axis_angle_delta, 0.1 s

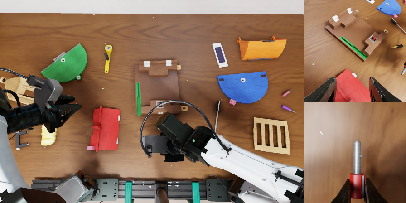R 140 1 52, 0 40 -92, 100 6 2, 14. L 242 259 232, 46 -69 -55, -72 -66 22, 34. Camera 63 34 786, 32 0 -95, 1 -100 0

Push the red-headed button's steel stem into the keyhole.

right position: 0.1 0.2 0.4; rotation: 0.85 -0.53 -0.04 0.6; gripper: 0.0
left position: 0.0 0.0 0.0; gripper: 3.4
